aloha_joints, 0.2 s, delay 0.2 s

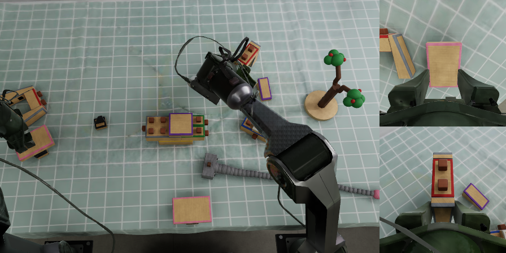R joints 32 120 -97 -41 62 -92, 469 -154 117, 52 -37 -77, -62 -78 -4, 31. L joints 19 100 -71 -1 67 -99, 304 405 85, 0 0 -100, -87 -49 0, 45. Camera 3 -12 856, 38 -1 -93, -3 -100 0
[0.339, 1.741, -1.238, -0.024, 1.161, -1.722, 0.46, 0.567, 2.086, -1.693, -0.722, 1.079, -1.604, 0.31]

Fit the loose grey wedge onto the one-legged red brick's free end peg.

[0.339, 1.741, -1.238, -0.024, 1.161, -1.722, 0.46, 0.557, 2.119, -1.632, -0.772, 1.051, -1.553, 0.00]
